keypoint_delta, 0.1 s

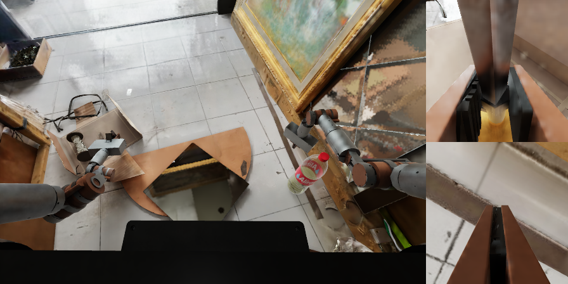R 412 899 532, 15 98 14, 67 1 -74, 0. L -520 888 586, -4 45 89, 100 0 5, 16. Base. Camera 959, -1 85 53, 100 1 0

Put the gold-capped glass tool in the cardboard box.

R500501500500500499500500499 L500500500484500499516500501 B500500500
